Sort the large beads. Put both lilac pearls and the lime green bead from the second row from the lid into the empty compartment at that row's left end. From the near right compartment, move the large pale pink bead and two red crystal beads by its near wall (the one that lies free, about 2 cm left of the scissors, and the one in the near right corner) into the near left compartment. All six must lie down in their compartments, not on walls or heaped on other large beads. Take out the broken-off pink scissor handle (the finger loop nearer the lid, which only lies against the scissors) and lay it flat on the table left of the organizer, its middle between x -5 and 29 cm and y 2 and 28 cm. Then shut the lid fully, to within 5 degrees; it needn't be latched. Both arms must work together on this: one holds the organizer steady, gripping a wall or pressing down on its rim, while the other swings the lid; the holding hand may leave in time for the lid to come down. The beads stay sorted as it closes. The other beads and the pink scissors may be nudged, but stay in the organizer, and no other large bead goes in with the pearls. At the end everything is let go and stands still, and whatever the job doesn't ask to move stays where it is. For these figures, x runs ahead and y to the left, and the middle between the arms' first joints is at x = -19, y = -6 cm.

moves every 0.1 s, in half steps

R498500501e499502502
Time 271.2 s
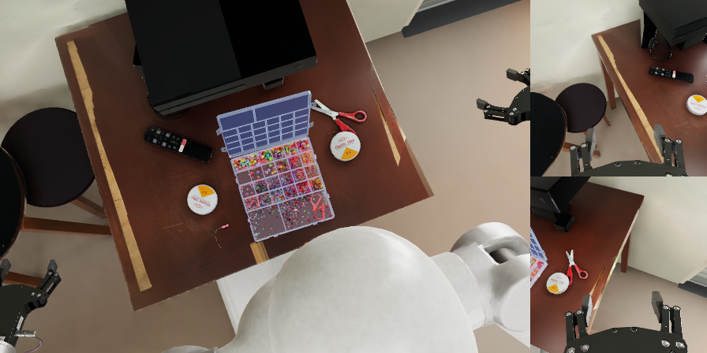C581 R600709322446560558573499569072e628703211 L400709247501559581600501498071e453701145

R489504503499496502500e500506506
R475508507501492502500e500510513
R461510511503490505500e498516520
R450512514503488505500e498522527
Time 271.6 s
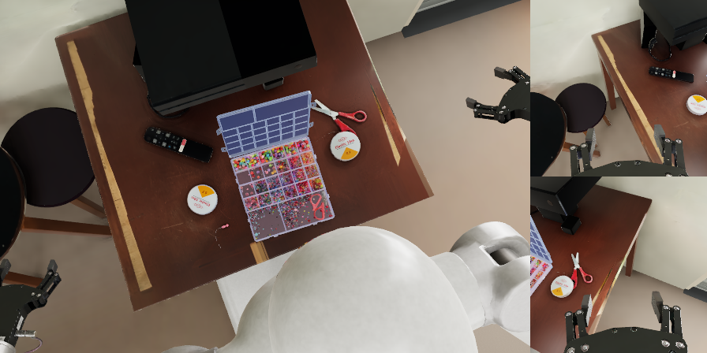C581 R595711323441559556569500572072e628705214 L400709247501559581600501498071e453701145

R437512517503482505500e500524535
R423512519505478506500e500526544
R413510518505476506500e496530549
R406508516507474506500e494530555
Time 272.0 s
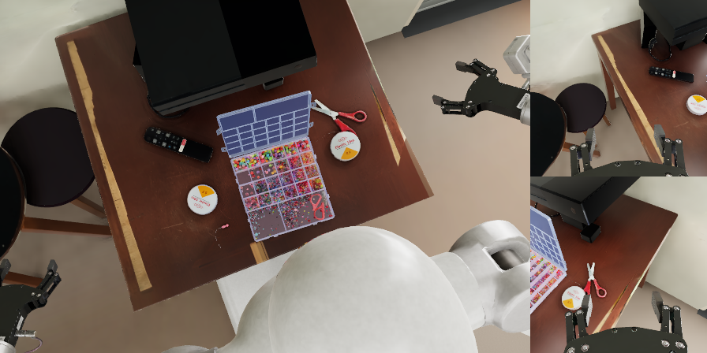C581 R579714327431555547557500582072e628710223 L400709247501559581600501498071e453701145

R396504513507472506500e493528558
R391502509508470502500e493526565
R386500504510466501500e492524571
R380496496513464500500e491520574
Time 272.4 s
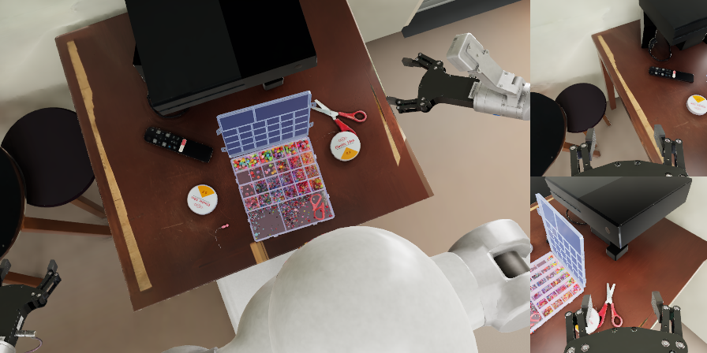C581 R559715328423553536540497591072e627715234 L400709247501559581600501498071e453701145

R380496490513462498500e490516576
R384496484516462496500e489510580
R388496477517462492500e489504580
R396500471517462491500e488498582
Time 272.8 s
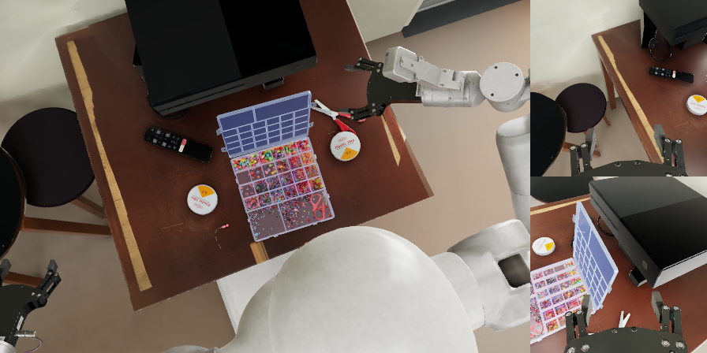C581 R533716323417553517511485598072e624717251 L400709247501559581600501498071e453701145

R401502467518462489500e488492582
R413508464519464485500e489488580
R423512463522464483500e490482576
R435516460522464483500e491476572
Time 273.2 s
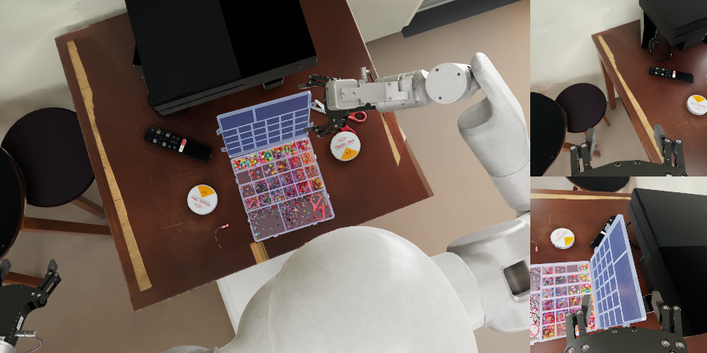C581 R516720315421561503482473595072e622714266 L400709247501559581600501498071e453701145

R449522462522466482500e492472569
R460528467523470480500e493468565
R471532471521472479500e493466558
R481534473521474479500e494464555
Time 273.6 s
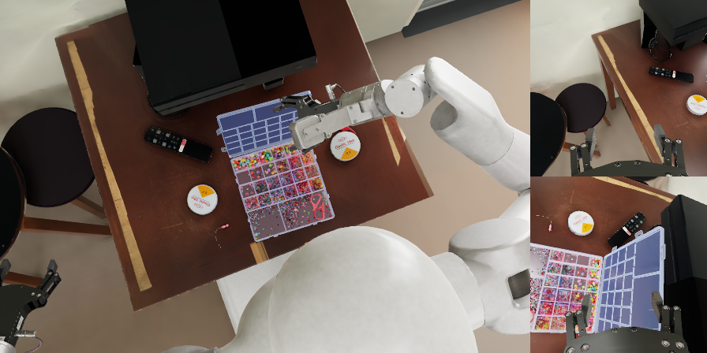C581 R508727308431572497458464584072e621708278 L400709247501559581600501498071e453701145

R492536479521476479500e496462549
R500536485519478478500e498462543
R507536492518480480500e497462539
R512534495516482480500e499464533
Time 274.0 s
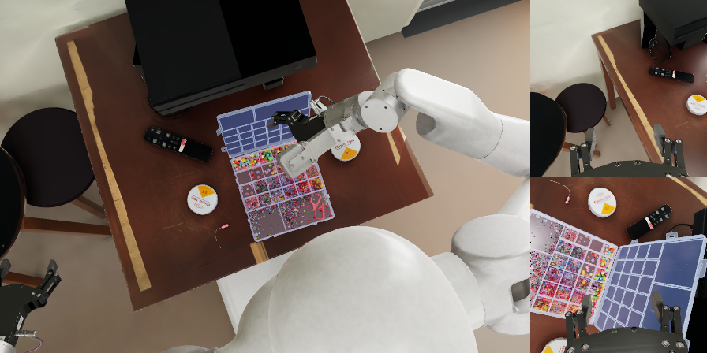C581 R508735304443582497441462571072e621701286 L400709247501559581600501498071e453701145

R515534498516486482500e500466527
R516530503513488485500e501470523
R518524503510488486500e501474517
R517520505510492488500e500478515
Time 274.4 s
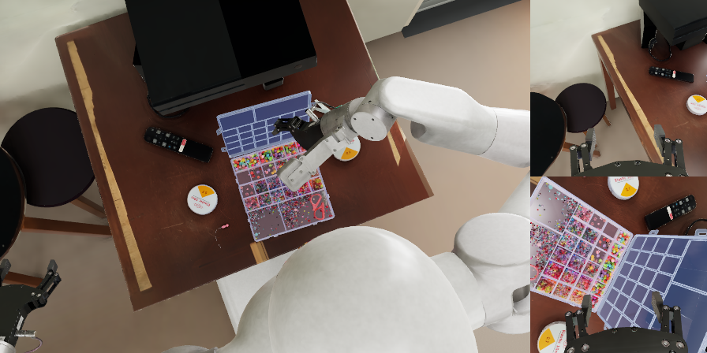C581 R511741304452588499431463562072e621695290 L400709247501559581600501498071e453701145

R515518505507494490500e501480511
R512512503506496493500e502486509
R507506504504498495500e501492504
R504502501e499496502
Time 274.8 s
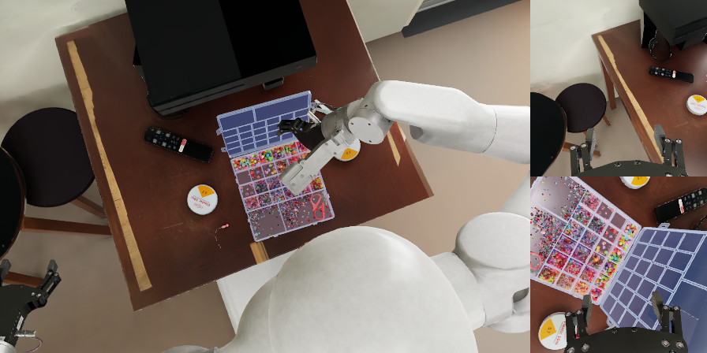C581 R513743305457590501427464559072e621693292 L400709247501559581600501498071e453701145

hold
hold
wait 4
R495504496500498500500e498500501
R481508488499490502500e485504510
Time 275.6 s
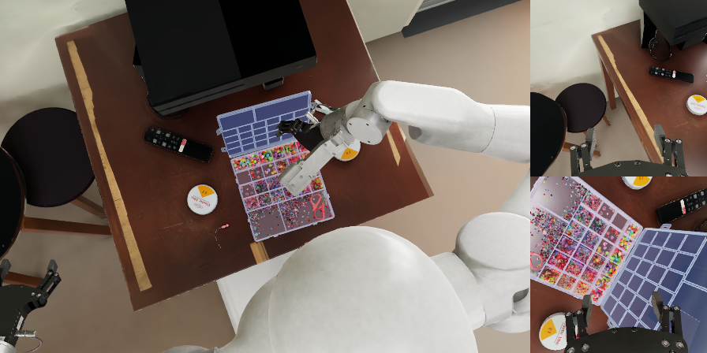C581 R513744304457590500426465558072e619693293 L400709247501559581600501498071e453701145

R459512477498482501500e468506524
R441518466496474501500e447504539
R430522456498464499500e430500548
R427528451501458496500e418490553
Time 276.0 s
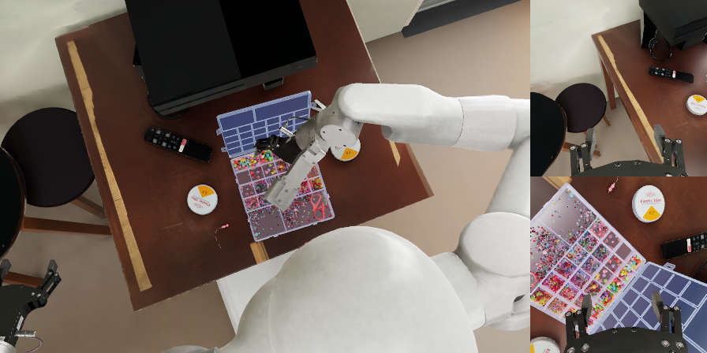C581 R502749296459591489415467542072e608693300 L400709247501559581600501498071e453701145

R430534448504454493500e404478555
R441540453510450488500e396466555
R456546464515448486500e394452550
R472548481518452482500e394442542
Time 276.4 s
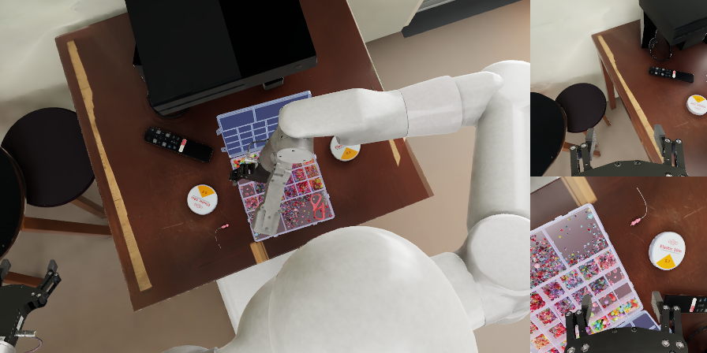C581 R492759287474595482404475507072e588686310 L400709247501559581600501498071e453701145

R491548503521456477500e397434532
R501542523524460476500e404432522
R505534539525464478500e415434512
R509524547524472482500e430442504
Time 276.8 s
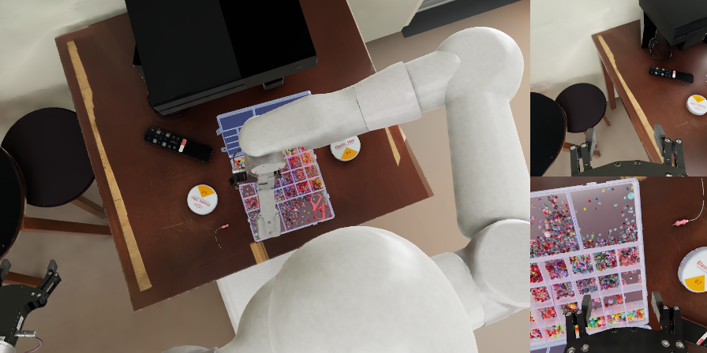C581 R493768291494600493403493478072e571674314 L400709247501559581600501498071e453701145

R508514542519480485500e450454500
R505506526511488491500e469472499
R501500511505496497500e488488499
hold
